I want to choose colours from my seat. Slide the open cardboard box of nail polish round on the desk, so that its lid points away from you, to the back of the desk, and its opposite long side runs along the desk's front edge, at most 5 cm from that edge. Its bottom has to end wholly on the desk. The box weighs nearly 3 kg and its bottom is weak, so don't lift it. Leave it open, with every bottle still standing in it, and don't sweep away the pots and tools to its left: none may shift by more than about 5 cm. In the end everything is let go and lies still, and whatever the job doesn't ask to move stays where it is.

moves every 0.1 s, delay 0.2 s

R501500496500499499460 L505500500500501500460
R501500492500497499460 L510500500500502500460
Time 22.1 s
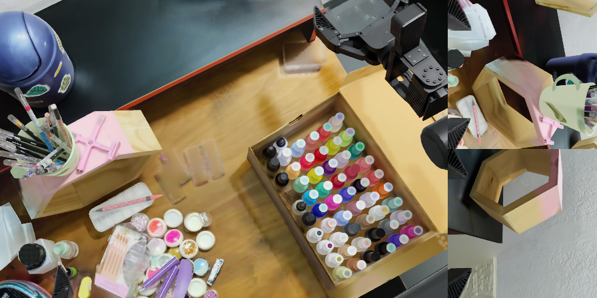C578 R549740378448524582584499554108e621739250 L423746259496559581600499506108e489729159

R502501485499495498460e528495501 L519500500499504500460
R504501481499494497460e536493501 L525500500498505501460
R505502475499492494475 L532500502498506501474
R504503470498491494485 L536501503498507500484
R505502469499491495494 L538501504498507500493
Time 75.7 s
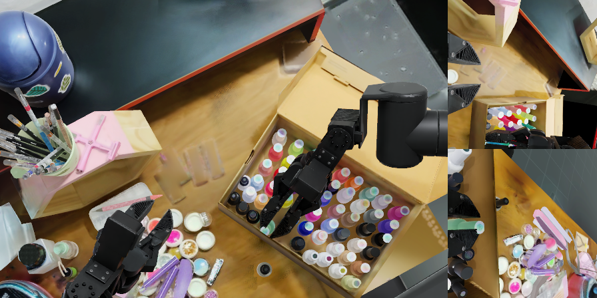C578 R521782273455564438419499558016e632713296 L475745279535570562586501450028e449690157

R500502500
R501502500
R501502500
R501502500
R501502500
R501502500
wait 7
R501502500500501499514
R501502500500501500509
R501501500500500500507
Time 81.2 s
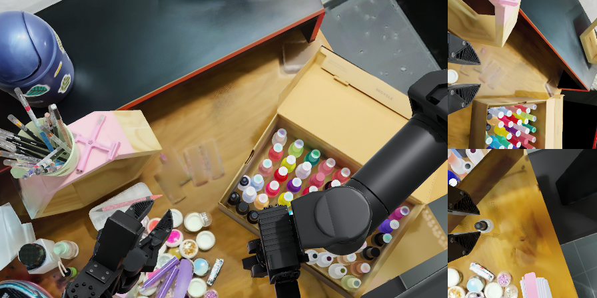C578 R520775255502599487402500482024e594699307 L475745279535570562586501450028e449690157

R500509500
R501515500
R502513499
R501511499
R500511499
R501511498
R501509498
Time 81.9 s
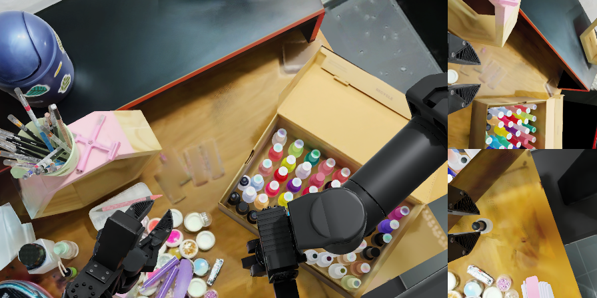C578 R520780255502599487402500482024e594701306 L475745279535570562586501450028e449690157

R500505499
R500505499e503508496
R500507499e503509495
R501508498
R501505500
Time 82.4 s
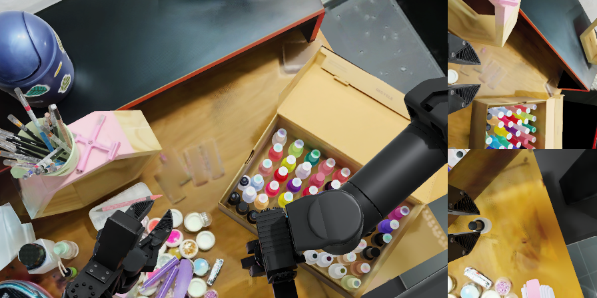C578 R520783255502599487402500481024e594703305 L475745279535570562586501450028e449690157

R501504499
R501503499499500500476
R501502499499500500476
R500501500500501500485
R500501500500501500489
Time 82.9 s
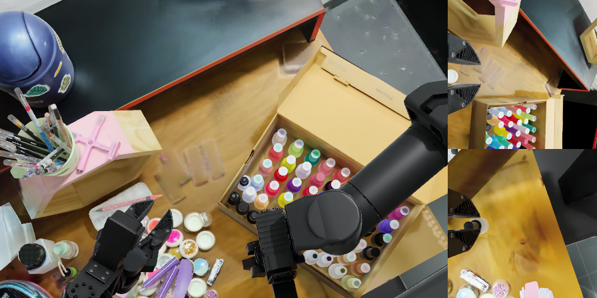C578 R520785255502599487402500481015e595704304 L475745279535570562586501450028e449690157

R500501500500500500489
R501501499500500500489
hold
hold
hold
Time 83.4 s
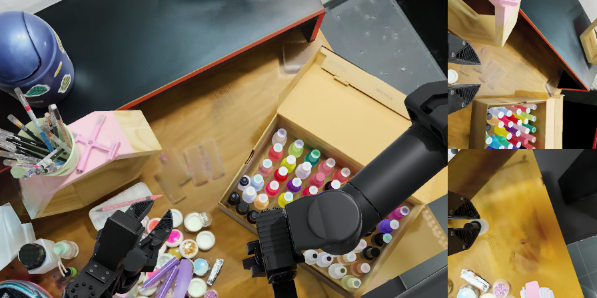C578 R520785255502599487402500482013e595704304 L475745279535570562586501450028e449690157

hold
R501494500
R501487500
R499471501
R496458502
R495452503
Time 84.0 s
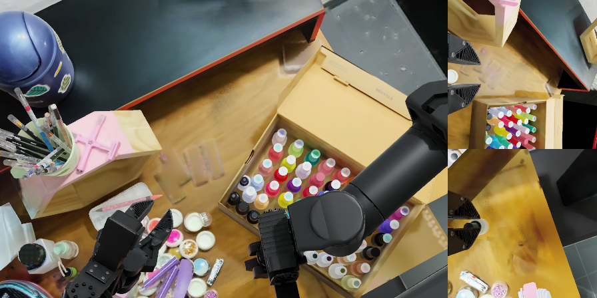C578 R522782254503599486402501482013e595703305 L475745279535570562586501450028e449690157

R496450503
R498455506
R499461508
R505472516e508472513
R509480522e516470515
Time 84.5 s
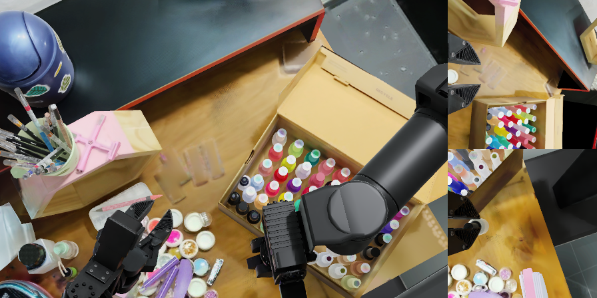C578 R522761255503599486402501482013e595696309 L475745279535570562586501450028e449690157

R513489531
R514495530
R509497519
R506501515e512488504
R506505515e512488504
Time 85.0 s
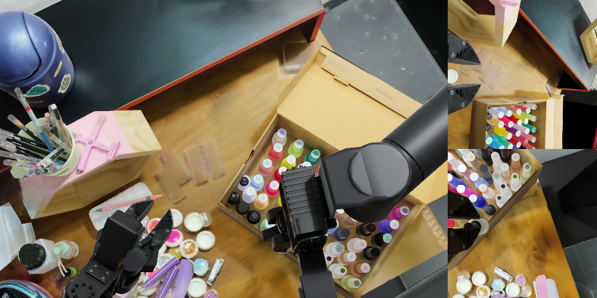C578 R527755266503599486402500482013e604687314 L475745279535570562586501450028e449690157

R506504515
R503506509
R501508505
R502509504
R501507503
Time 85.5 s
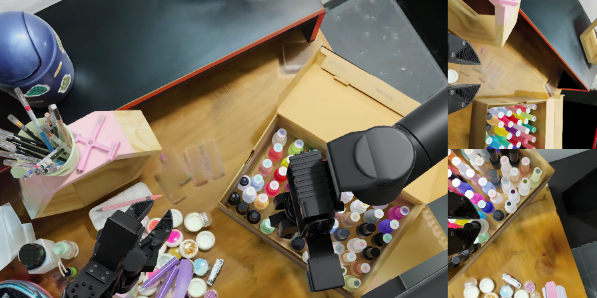C578 R530758271502599486402500482013e608685315 L475745279535570562586501450028e449690157

R500504503
R499504502
R499505501
R499506501
R499505500
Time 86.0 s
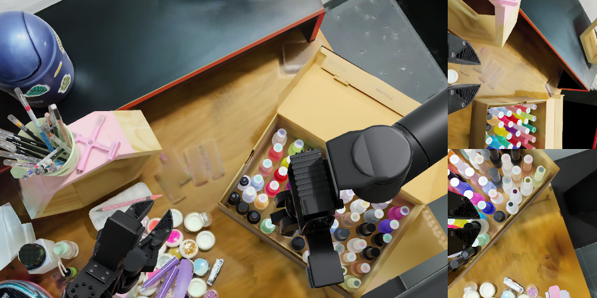C578 R531762272502599487402500482013e609686315 L475745279535570562586501450028e449690157

R499502500
hold
R498498501
R498498501
R498498501
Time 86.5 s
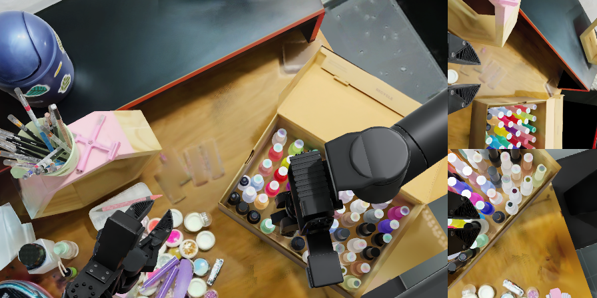C578 R531764272503599486402500482013e610687314 L475745279535570562586501450028e449690157

R498498501
R498498500
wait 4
R500509501
R500518500
R502527498
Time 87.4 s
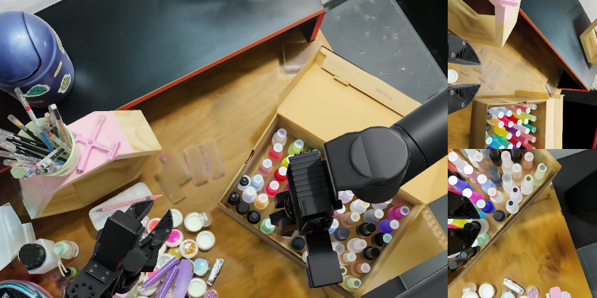C578 R530764272502599487402500482013e609687314 L475745279535570562586501450028e449690157

R502529497
R502520498
R502517498
R501518499
R502517497
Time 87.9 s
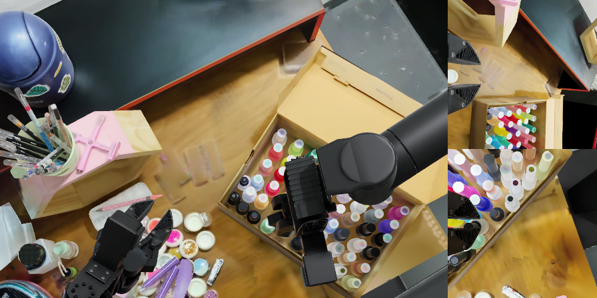C578 R530775273502599487402500482013e608691313 L475745279535570562586501450028e449690157

R501514497
R501512498
R502510498
R501508498
R501508498
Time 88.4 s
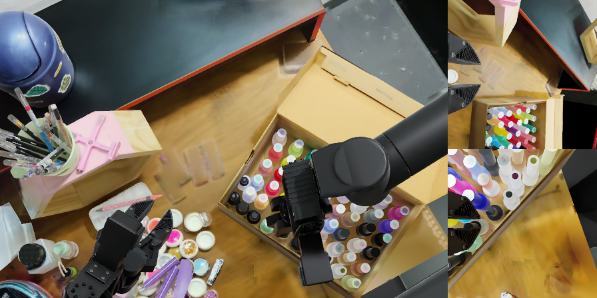C578 R530781273502599487402500482013e608693312 L475745279535570562586501450028e449690157

R501508498
R501506498
R501505498
R501504499
R501503498499500499514
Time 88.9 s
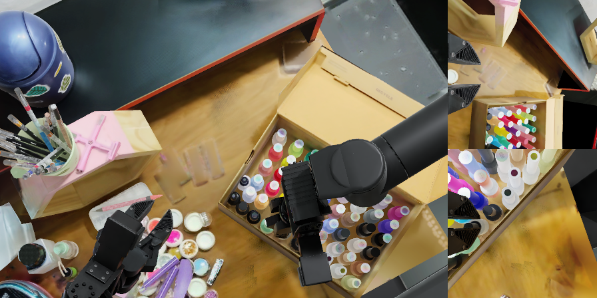C578 R530784272502599487402500482013e607694311 L475745279535570562586501450028e449690157

R500502498499500500509
R501502499500500500506
hold
R501501498
hold
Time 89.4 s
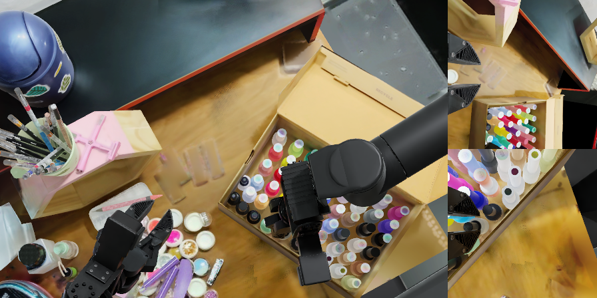C578 R530785273502599487402500482020e607695311 L475745279535570562586501450028e449690158

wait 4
R500494500 L502500502500500499491
R500488501 L505500504500500500491
R498476504 L508499508500501500493
R497467506 L511499509
R498467506499503501500 L513499512
R501471504497505502500 L516499514500500501500
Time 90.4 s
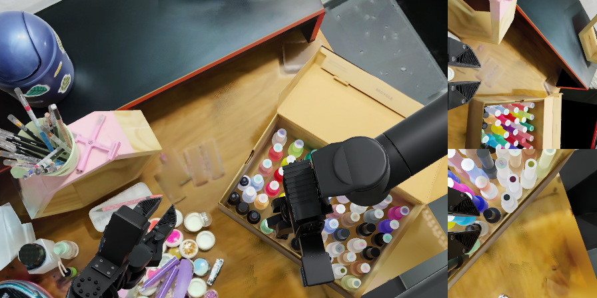C578 R531779272503599486402501482020e609693312 L477745281536570561586500449021e447689161

R507475501495509502516 L519499517499501501515
R512477500494511502516 L521499519499501501515
R517481497494512502522 L521498521500501502521
R519483496493512502514 L525496523500501501514
R521487494493512502508 L525497523500501500509
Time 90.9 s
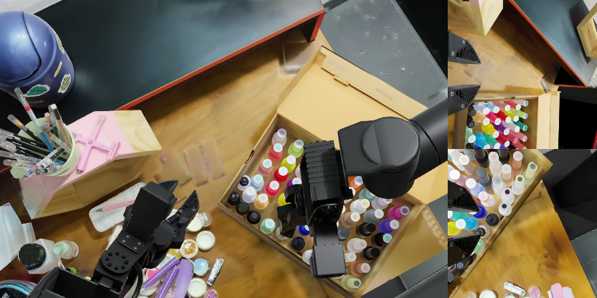C578 R534766271499597478400497495035e618689313 L486747288535572560586500449033e442689173

R522489495493513503500 L525498523
R524492493493512502500 L524500521500501500500
R524493494493512502500 L524501520
R524495493493512502500 L524502520499501501500
R525496494493512501500 L524504520
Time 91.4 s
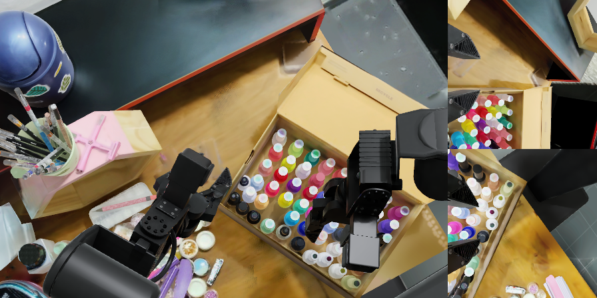C578 R545760267489593466402494517045e637688309 L498747299535573559586500449044e447706191

R525497494493512501500 L524504520e509506532
R525498494493513502500e541491474 L523506519499500500500e507501529
R526500493492512502500e540488471 L522508519
R527501492492512501500 L523509519499501501500
R516501497496508500500 L513506510
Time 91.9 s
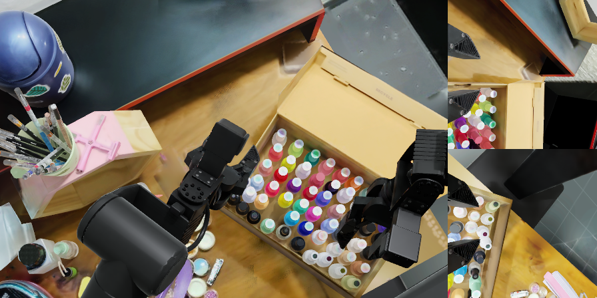C578 R558758263477587457408495538045e657684299 L509750309535574557586500449044e452712207

R514502498497506500500 L511506509e499493513
R515502497496507501500 L510508511e498492514
R517503497496508501500 L510510510499501501500
R510502498497505500500 L507505506
R509502498498503500500 L505504505
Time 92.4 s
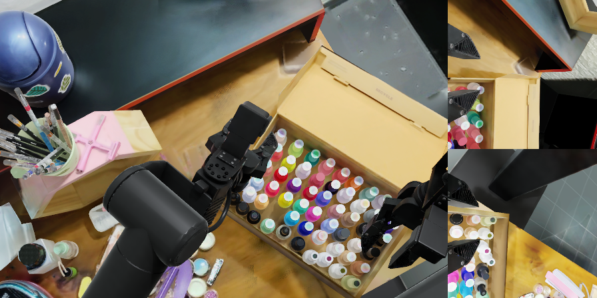C578 R566759261469583453414497551045e669678290 L516754315534575556585500448045e455713215

R508502499498504500500 L504505505e498494507
R509503500498504500500 L506506504e497493508
R507502500498503500500 L502506504
R506502501499503500500 L502504503499500501500
R505502501499503500500 L503503503
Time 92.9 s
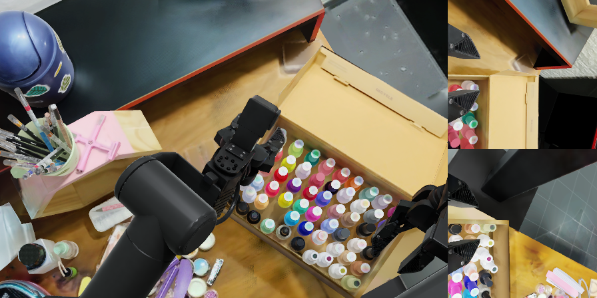C578 R570759259465580451417499556045e673674285 L519757318535575556585500447045e455712219

R506502500 L503504503
R506503500499502500500 L502505503e497495504
R505502501499502500500 L502504502e496494504
R503502502 L499502501
R501501503
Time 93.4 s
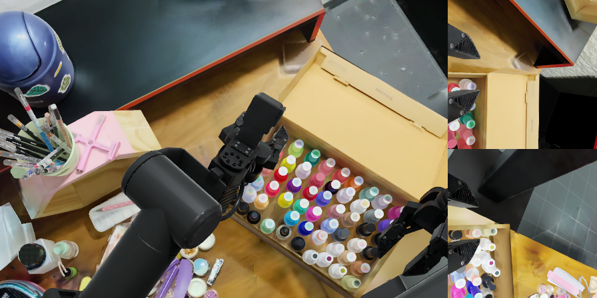C578 R572760258463579451420500559045e675672283 L521759319535576555585499447045e456711220

R501501502
R501501502
R500500502
R500500502
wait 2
R500504501 L499504500
R500507500 L499508500
R499513499 L500515499
R499517498 L501520498
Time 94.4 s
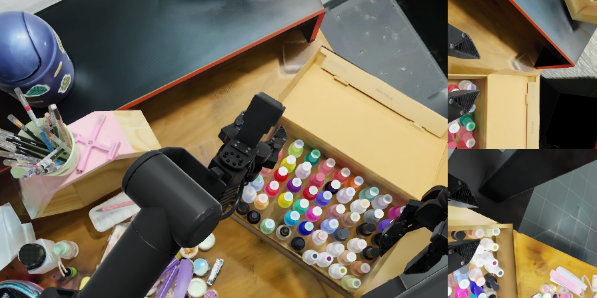C578 R573761259463579451420500560045e675672283 L520760319534576556585500448045e455711220

R500518497 L501523497
R500517497 L500521497
R500511497 L501514497
R500509498 L501512498
R500509498 L501511499
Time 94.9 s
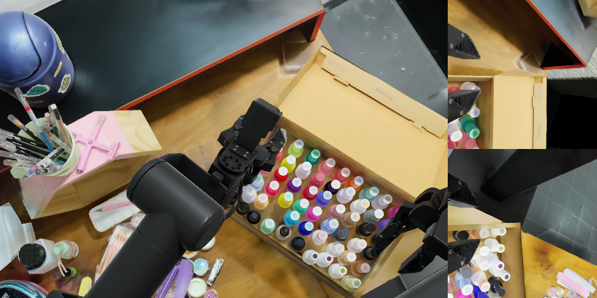C578 R573769259463579451420500560045e673675285 L520768319534576556585500448045e456712219

R500508498 L501512497
R500506497 L501509498
R499505498 L501508498
R499505498499500500488 L501507498499500500488
R499506498500500500488 L501507498499501500488
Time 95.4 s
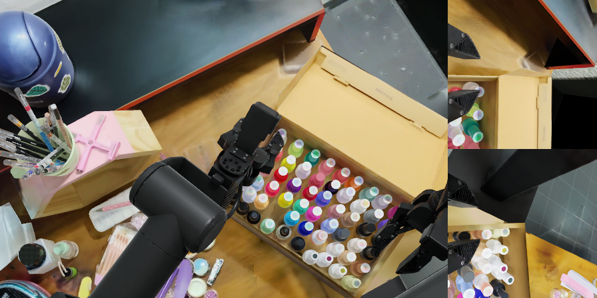C578 R573773259463579451420500560045e672677285 L520772320534576556585500448045e456713218

R500506498500500500491 L502507499500501500490
R500504498 L501506499
R500502499499500500466 L501504499499500500466
R500501498500500501467 L501502498499500500467
R500501498500500500477 L502500499500500499477
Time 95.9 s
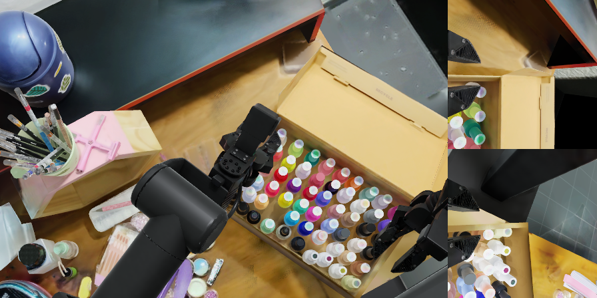C578 R573775259463579451420500561029e672679286 L520775319534576555585500447028e456713218

hold
hold
hold
hold
hold
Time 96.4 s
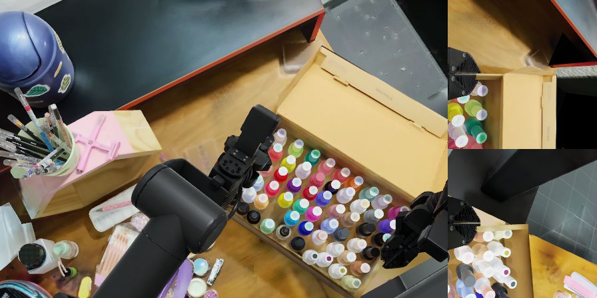C578 R573775259463579451420501561002e672679286 L521775319535576555585499447002e456714217

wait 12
R500499501 L499500500
R501499501
R501500502500499501499 L498500499500499500498
R501500502500498501499 L497500499500498501498
R501500503500498500499 L496500498500497501498
R502500504500497500499 L495500498
R502500505500497500499 L495500498499497500498
R502500506501497500499 L494500498499496500498
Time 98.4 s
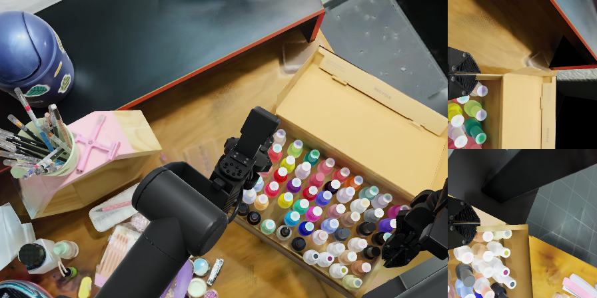C578 R573775259464579450419500558002e672679286 L520775318533576556586500449003e457714216

R502500506501496500499 L493500498500496500498
R502500507500496500499 L493500497500496500498
R502500507500496500499 L493500496500496500498
R502500507501496500499 L493500496500496501498
R502500507501496500499 L493500496499496501498
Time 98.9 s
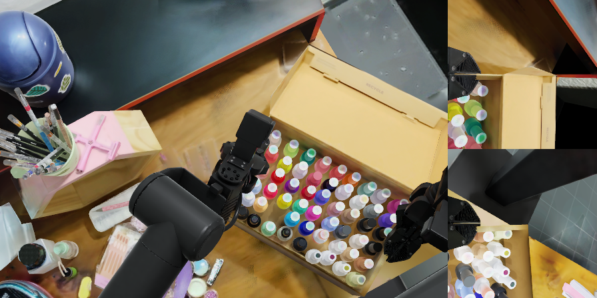C578 R575775262468579447415501553002e671679287 L518775317530576558589499455003e457716214

R502500507500496500499 L494500496499496500498
R502500507500496500499 L494500497500496500498
R502500507501496500499 L494500496500496500498
R503500506501496500499 L494500495500496500498
R503500506500496500499 L494500495500496500498
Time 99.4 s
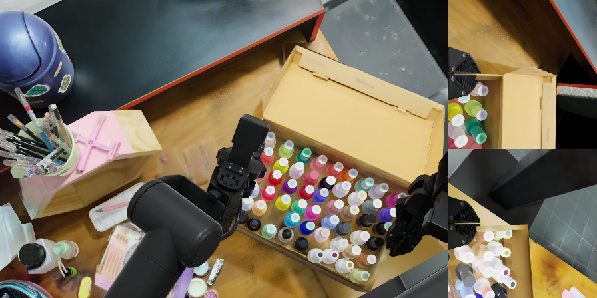C578 R576775264471579445412501547002e669680288 L515775316525576559592500462003e457717211

R503500506500496500499 L495501496499496500498
R502500507500496500499 L495501496499496500498
R502500507500496500499 L494501495500496501498
R502500506501496500499 L494500494500496501498
R503500506501496500499 L495501494499496500498
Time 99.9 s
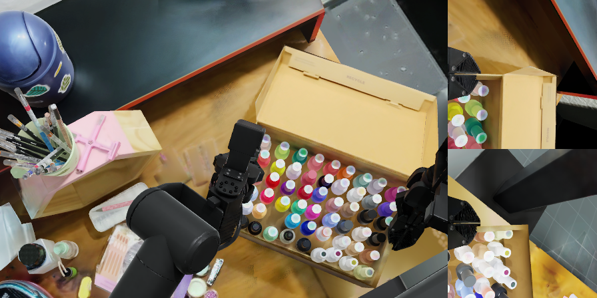C578 R577775267475579443409501541002e668681290 L513775314521576561595499468003e457718208

R503500506500496500499 L495501494499496500498
R503500506500496500499 L495501494500496500498
R503500506500496500499 L495500494500496500498
R503500506501495500499 L496500494499496500498
R502500506501495500499 L496501494499496500498e505506493
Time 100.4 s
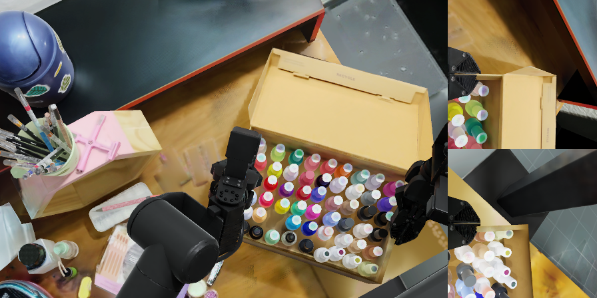C578 R578775269479579442406500534002e666682291 L511775311516576562597499475003e458720205

R502499506500496500499 L496501494500496501498e505506492
R503500506500496500499 L496501494500496501498
R503500505500496500499 L497501493499496500498
R502500505500496500499 L496501493499496500498
R502500506500496500499 L496501493500496500498
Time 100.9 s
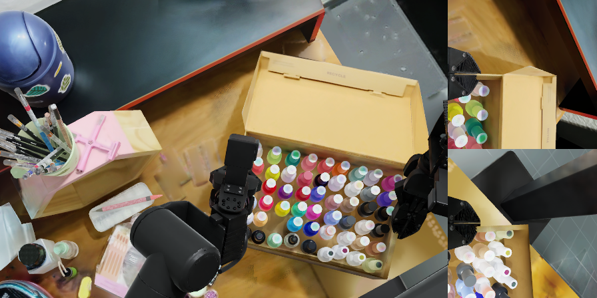C578 R580775272484579441404500527002e664683293 L509775308511577563598500483003e460722201

R502500506501496500499 L496501493500496500498
R503500506501495500499 L497501493499496500498
R503499506500495500499 L497501492499496500498
R502500506500496500499 L497501492499496500498
R502500505500496500499 L497501492499496500498
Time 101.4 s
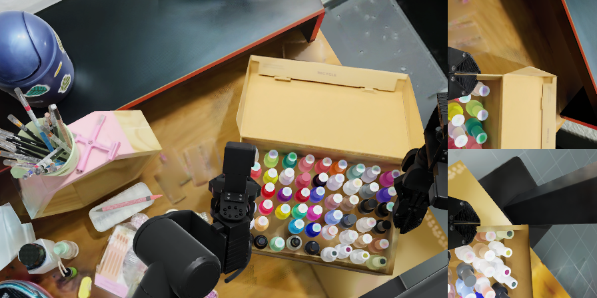C578 R581775274488579440402500520002e662685294 L507775306507577563600499490003e461723198

R502500505500496500499 L497501492500497500498
R501500504501496500499 L497501492500497501498
R501500503 L498501494
R501500503500497500499 L498501495499498500498
R502500504500497500499 L498501494499497500498
